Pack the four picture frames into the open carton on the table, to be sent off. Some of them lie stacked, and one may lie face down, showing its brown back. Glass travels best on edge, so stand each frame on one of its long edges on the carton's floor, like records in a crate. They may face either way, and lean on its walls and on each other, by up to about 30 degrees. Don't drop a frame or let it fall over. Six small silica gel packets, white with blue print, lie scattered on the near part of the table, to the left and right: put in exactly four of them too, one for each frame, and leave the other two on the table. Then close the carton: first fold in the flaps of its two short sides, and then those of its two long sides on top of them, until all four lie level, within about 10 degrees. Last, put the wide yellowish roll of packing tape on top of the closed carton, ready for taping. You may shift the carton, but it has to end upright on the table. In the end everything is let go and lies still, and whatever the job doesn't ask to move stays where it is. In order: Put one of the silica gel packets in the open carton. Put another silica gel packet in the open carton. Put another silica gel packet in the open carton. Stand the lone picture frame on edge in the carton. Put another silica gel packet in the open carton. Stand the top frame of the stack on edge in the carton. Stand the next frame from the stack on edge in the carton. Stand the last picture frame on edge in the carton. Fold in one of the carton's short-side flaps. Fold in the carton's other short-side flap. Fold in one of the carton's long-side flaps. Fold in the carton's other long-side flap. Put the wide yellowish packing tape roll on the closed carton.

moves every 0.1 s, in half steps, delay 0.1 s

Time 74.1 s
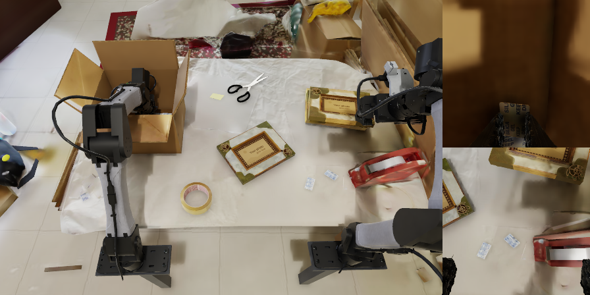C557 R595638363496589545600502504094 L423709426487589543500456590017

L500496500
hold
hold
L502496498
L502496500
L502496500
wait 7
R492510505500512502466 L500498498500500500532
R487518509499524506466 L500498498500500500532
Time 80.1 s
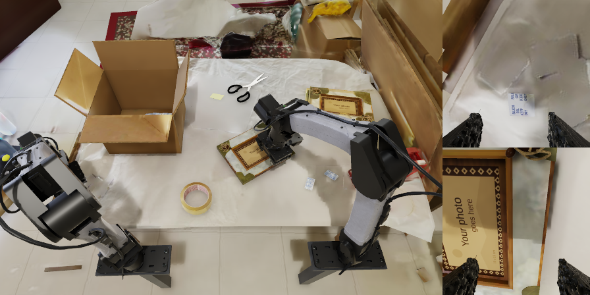C557 R535698368493599510551513415061 L378699343488598512581503558048

hold
hold
hold
R500508496498500498500 L504508498498498496500
R499516494496502496500 L506514495495498494500
R499530494491502495500 L507532493491496489500
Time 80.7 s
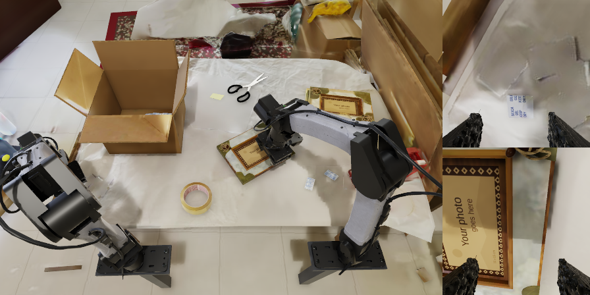C557 R535698368493599510551512415061 L379700343489599512581502558048

R502542496487502493500 L509544491487494485500
R504546498487502491500 L511546491487494485500
R502542498489502493500 L509540491489494487500
R502532498491502495500 L507528493491494491500
R502526500493502495500 L507524493493494493500
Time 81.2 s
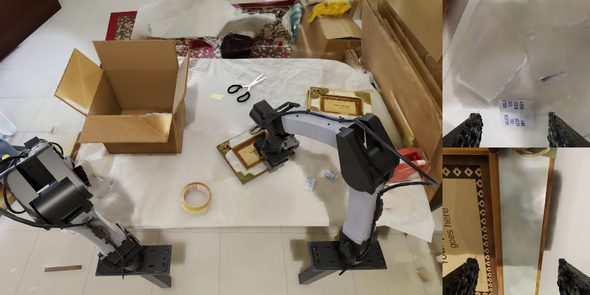C557 R535706367498600503552503415061 L381709341498600504581500558048

R500520502496502496500 L505518493493494495500
R500518500 L505516493493494495500
R502516500496502496500 L505514493493494495500
R502518498 L505512493496494496500
R502518498 L504506496496494496500
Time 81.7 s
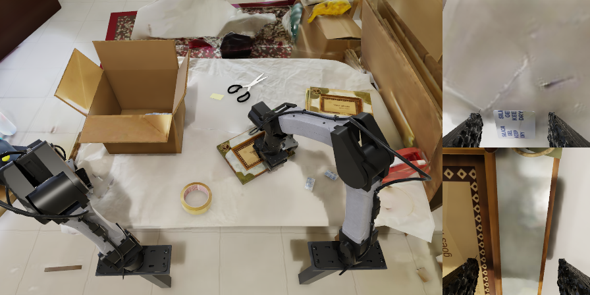C557 R535707368499600501552502414060 L381712341500600502581499558048

R504518498 L504504496496494498500
R504518498 L504504496498494498500
R504518498 L504504496498494498500
R504518498 L504504496498494498500
R504518498 L504504496496494498500
R504518498 L504504496496494498500
R504518498 L504504496498494498500
R505502493496500496530 L504504496498494498471
R507488491496500496530 L504504496498494498471
R504474498498492498516 L504504496496496498485
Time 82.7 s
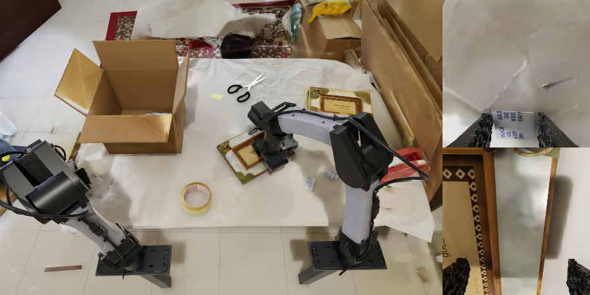C557 R535707367499600500552501414089 L381712341500600502581499559026

R502458502500486498500 L504504496496496498494
R495452531506456497500 L504504496496498498494
R489452555512430495500 L504504496496498498494
R485466576515412491500 L502498498498500500504
R491486583515404487500 L500492498500500502500
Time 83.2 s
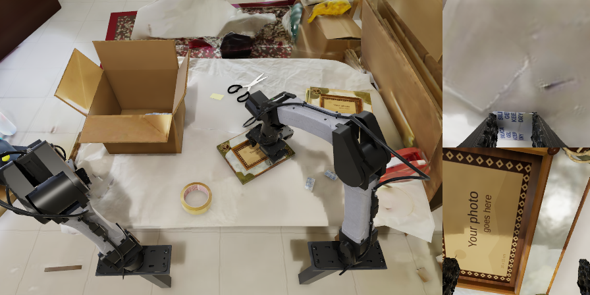C557 R529699376496600507571508430089 L381712341500600502580499560026

R497500583515402485500 L496478502505500506500
R498502585515402485500 L493464507509500509500
R500502592517402484500 L489450509513500515500
R501502596519402486500 L485438513516500519500
R500506594519402486500 L489448509513500515500
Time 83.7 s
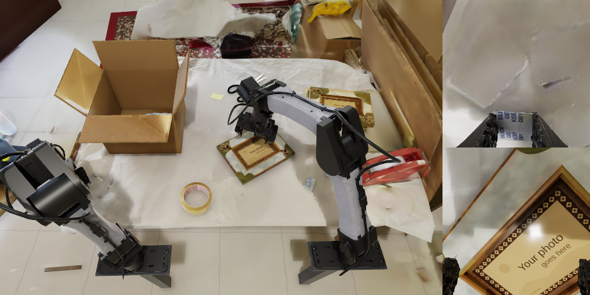C557 R523699393493599514598509482089 L380708342497600505580499560026

R498508593519402486500 L493464507509500509500
R494512595521404488500 L496478502505500506500
R492516593521406490500 L496480502505500506500
R497532577517422492500 L496480502505500506500
R502544562516436495500 L496480502505500506500
